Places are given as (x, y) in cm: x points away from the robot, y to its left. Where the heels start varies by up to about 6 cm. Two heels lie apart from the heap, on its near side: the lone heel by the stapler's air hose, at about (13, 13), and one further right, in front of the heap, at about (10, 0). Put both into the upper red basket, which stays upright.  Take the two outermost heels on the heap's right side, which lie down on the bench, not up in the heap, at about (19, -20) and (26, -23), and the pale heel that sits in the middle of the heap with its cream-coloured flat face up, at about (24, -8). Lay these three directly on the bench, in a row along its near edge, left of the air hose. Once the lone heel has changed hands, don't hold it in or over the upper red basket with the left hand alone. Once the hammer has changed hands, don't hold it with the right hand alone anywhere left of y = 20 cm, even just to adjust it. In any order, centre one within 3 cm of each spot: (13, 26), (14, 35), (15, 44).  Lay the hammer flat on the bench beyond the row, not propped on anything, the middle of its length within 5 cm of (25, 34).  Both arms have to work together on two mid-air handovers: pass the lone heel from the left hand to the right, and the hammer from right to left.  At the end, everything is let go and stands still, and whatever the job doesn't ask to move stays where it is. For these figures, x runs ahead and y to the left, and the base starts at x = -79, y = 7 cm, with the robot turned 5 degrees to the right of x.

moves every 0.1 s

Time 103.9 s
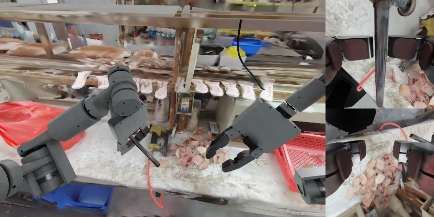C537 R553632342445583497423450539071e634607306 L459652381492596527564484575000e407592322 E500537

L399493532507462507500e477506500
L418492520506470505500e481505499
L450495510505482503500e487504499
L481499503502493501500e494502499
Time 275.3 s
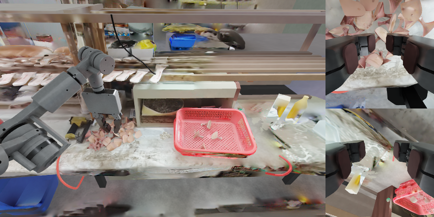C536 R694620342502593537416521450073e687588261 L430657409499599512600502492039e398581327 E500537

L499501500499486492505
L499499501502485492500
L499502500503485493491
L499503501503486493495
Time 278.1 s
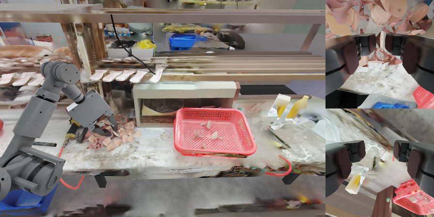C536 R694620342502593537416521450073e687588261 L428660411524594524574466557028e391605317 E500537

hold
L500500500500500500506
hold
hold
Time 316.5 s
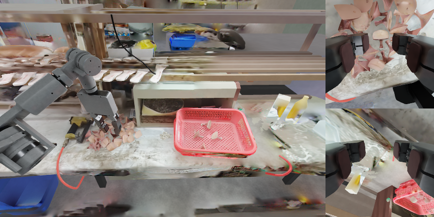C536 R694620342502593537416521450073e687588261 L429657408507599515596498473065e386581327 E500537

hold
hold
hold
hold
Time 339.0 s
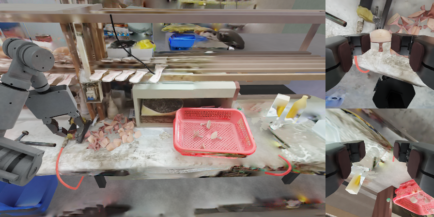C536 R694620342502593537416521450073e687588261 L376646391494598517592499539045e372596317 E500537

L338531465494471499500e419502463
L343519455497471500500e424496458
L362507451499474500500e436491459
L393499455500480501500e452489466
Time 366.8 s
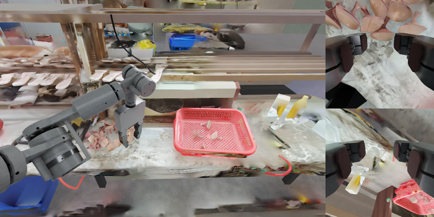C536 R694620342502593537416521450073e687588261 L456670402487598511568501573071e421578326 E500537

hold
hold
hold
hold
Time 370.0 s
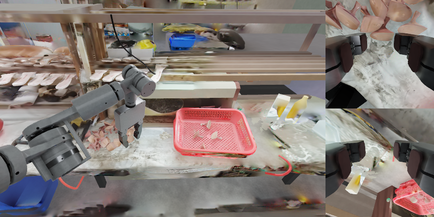C536 R694620342502593537416521450073e687588261 L456670402487598511568501573072e421578326 E500537

hold
hold
hold
hold
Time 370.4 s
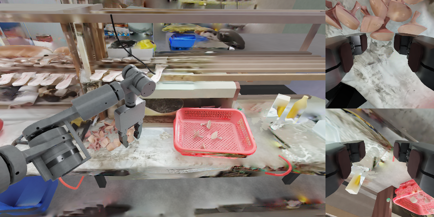C536 R694620342502593537416521450073e687588261 L456670402487598511568501573071e421578326 E500537

hold
hold
hold
hold
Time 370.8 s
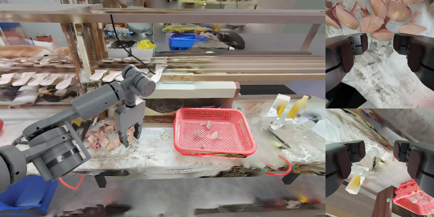C536 R694620342502593537416521450073e687588261 L456670402487598511568501573071e421578326 E500537

hold
hold
hold
hold
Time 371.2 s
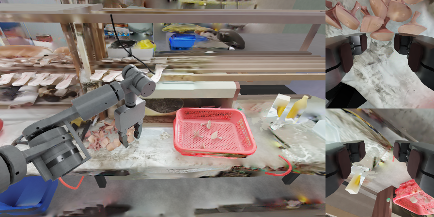C536 R694620342502593537416521450073e687588261 L456670402487598511568501573072e421578326 E500537

hold
hold
hold
hold
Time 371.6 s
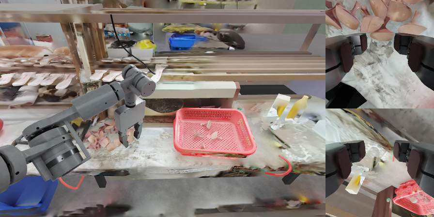C536 R694620342502593537416521450073e687588261 L456670402487598511568501573071e421578326 E500537

hold
hold
hold
hold
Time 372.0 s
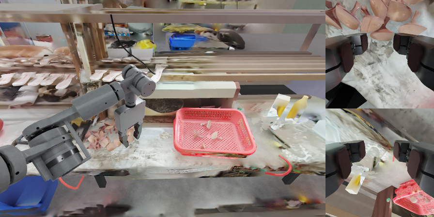C536 R694620342502593537416521450073e687588261 L456670402487598511568501573071e421578326 E500537

hold
hold
hold
hold
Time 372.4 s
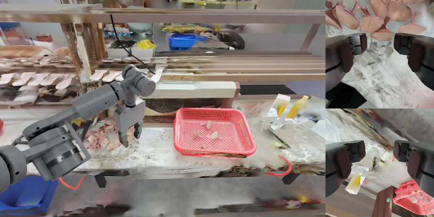C536 R694620342502593537416521450073e687588261 L456670402487598511568501573072e421578326 E500537

hold
hold
hold
hold
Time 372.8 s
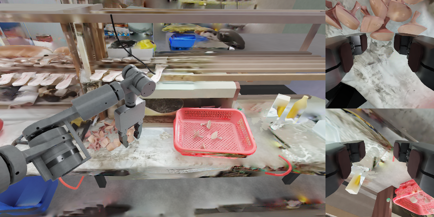C536 R694620342502593537416521450073e687588261 L456670402487598511568501573071e421578326 E500537

hold
hold
hold
hold
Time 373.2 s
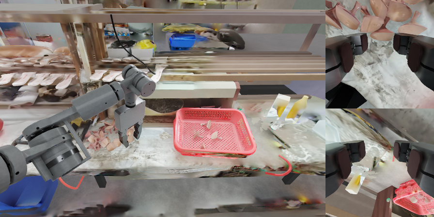C536 R694620342502593537416521450073e687588261 L456670402487598511568501573071e421578326 E500537

hold
hold
hold
hold
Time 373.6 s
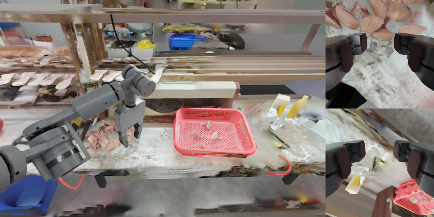C536 R694620342502593537416521450073e687588261 L456670402487598511568501573072e421578326 E500537

hold
hold
hold
hold
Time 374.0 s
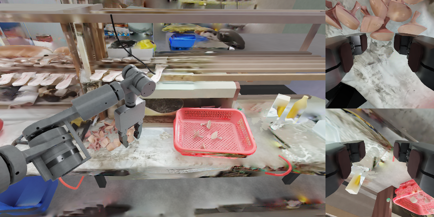C536 R694620342502593537416521450073e687588261 L456670402487598511568501573071e421578326 E500537

hold
hold
hold
hold
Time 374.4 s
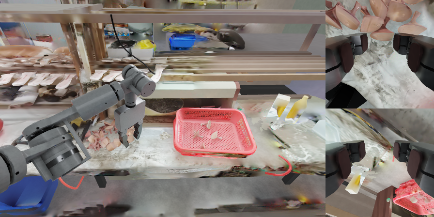C536 R694620342502593537416521450073e687588261 L456670402487598511568501573071e421578326 E500537

hold
hold
hold
hold
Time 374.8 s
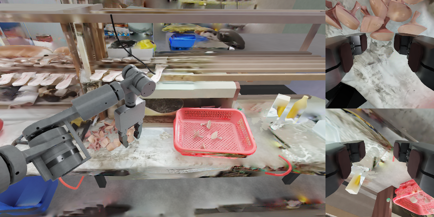C536 R694620342502593537416521450073e687588261 L456670402487598511568501573072e421578326 E500537

hold
hold
hold
L499500502
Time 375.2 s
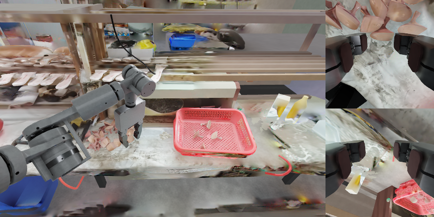C536 R694620342502593537416521450073e687588261 L456670403487598511568501573071e421578326 E500537

L496500505
L497500504500500500495
L499500501500499500492
hold
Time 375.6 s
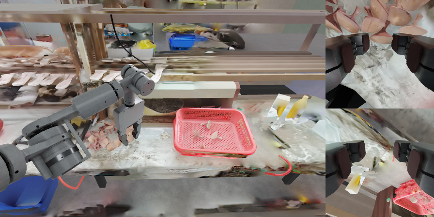C536 R694620342502593537416521450073e687588261 L454670404486598511567501574061e421577326 E500537

hold
hold
hold
hold
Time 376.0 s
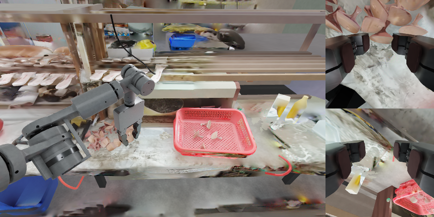C536 R694620342502593537416521450073e687588261 L454670404486598511567501574062e421577326 E500537

hold
hold
hold
hold
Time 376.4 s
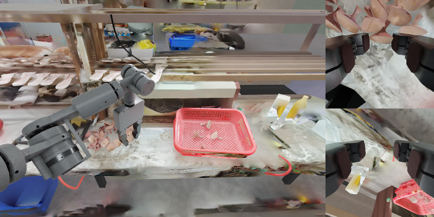C536 R694620342502593537416521450073e687588261 L454670404486598511567501574062e421577326 E500537

hold
hold
hold
hold
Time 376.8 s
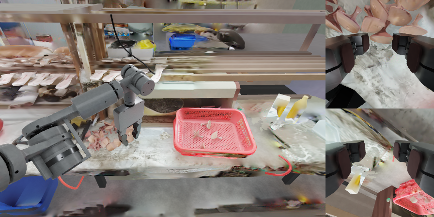C536 R694620342502593537416521450073e687588261 L454670404486598511567501574063e421577326 E500537

hold
hold
hold
hold
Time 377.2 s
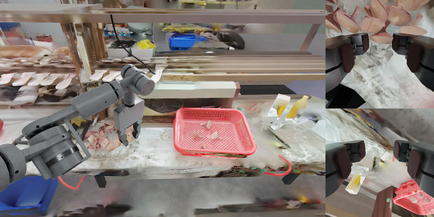C536 R694620342502593537416521450073e687588261 L454670404486598511567501574063e421577326 E500537

hold
hold
hold
hold
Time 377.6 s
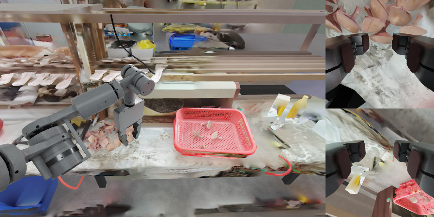C536 R694620342502593537416521450073e687588261 L454670404486598511567501574062e421577326 E500537

hold
hold
hold
hold
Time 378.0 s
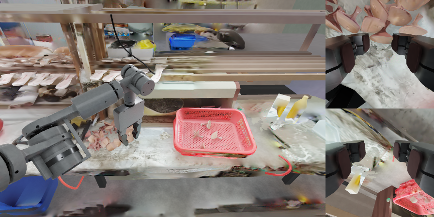C536 R694620342502593537416521450073e687588261 L454670404486598511567501574062e421577326 E500537

hold
hold
hold
hold
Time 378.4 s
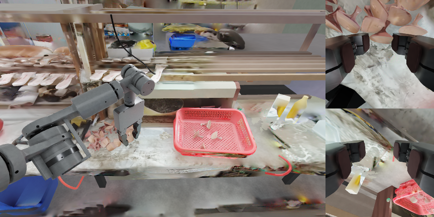C536 R694620342502593537416521450073e687588261 L454670404486598511567501574062e421577326 E500537

hold
hold
hold
hold
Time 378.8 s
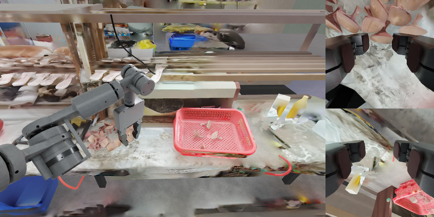C536 R694620342502593537416521450073e687588261 L454670404486598511567501574063e421577326 E500537

hold
hold
hold
hold
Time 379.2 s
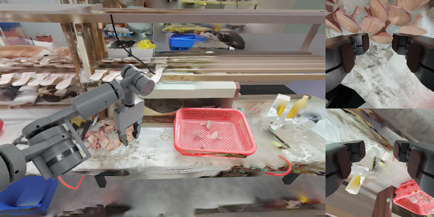C536 R694620342502593537416521450073e687588261 L454670404486598511567501574062e421577326 E500537

hold
hold
hold
L501499500500500500493
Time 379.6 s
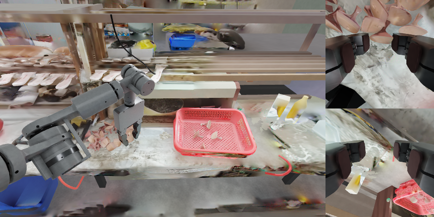C536 R694620342502593537416521450073e687588261 L454670404486598511567501574060e421577326 E500537

L500499500500500500495
L500500500500501500496
L500501500500500500494
L500500500500500500508
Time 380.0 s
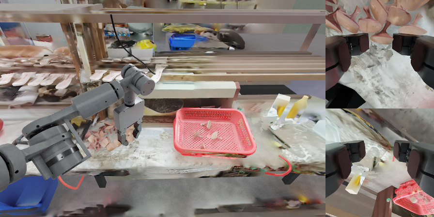C536 R694620342502593537416521450073e687588261 L454670404486598511567501574049e421577326 E500537

hold
L503499498
L505499495
L505499495
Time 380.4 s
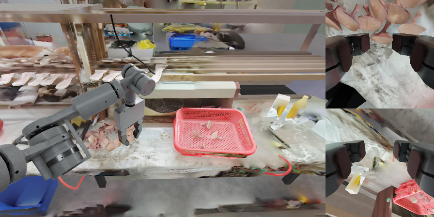C536 R694620342502593537416521450073e687588261 L456670403487598511567500574047e421577326 E500537

L504499495
L504499496
L504499497
L502500497
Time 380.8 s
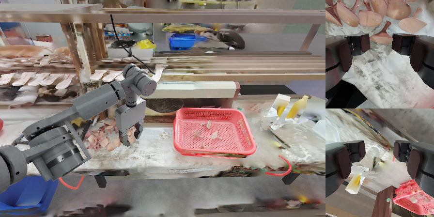C536 R694620342502593537416521450073e687588261 L457669401487598511567500574047e421578325 E500537

L502500497
L502500497
L502499498
L502499498
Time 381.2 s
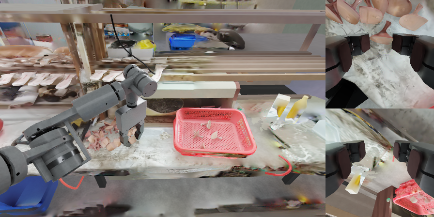C536 R694620342502593537416521450073e687588261 L458669400487598511567501574047e421579325 E500537

L502499498
L502500498
L502500498
L502500498
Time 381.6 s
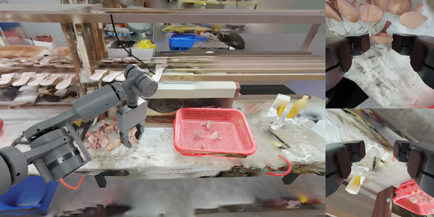C536 R694620342502593537416521450073e687588261 L459669399487598511567501574047e421579325 E500537

L502500499
L501500499
L501499498
L502499498
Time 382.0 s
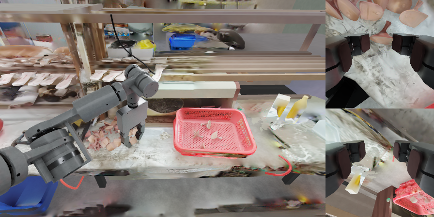C536 R694620342502593537416521450073e687588261 L459668399487598511567501574047e422579325 E500537

L502500498
L501500498
L501500499
hold
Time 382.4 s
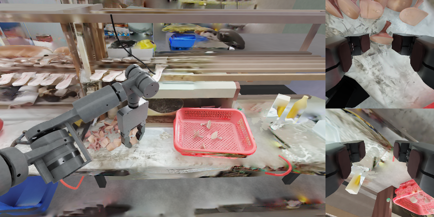C536 R694620342502593537416521450073e687588261 L460668398487598511567500574047e422579325 E500537

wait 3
L502483497
L503466495
L495462492502494500500
L485465488504488500500
